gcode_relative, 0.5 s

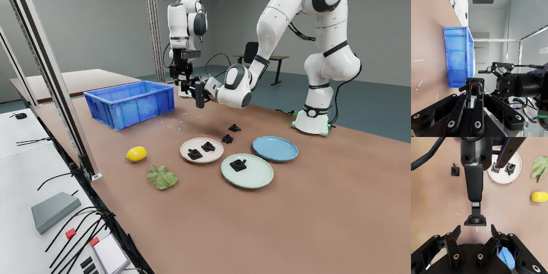R 433 -60 256, -1 1 -100, 100 6 -1, 83. L 432 -16 246, 2 -100 0, 0 0 100, 18. Camera 1082 696 479, -64 -59 -49, -67 74 0

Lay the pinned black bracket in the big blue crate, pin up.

T1 G91 G1 X2.4 Y1.3 Z7.0 A7.4 B0.2 C0.0 S82.3
T2 G91 G1 X2.7 Y1.8 Z5.7 A-2.9 B-0.1 C0.1 S0.0
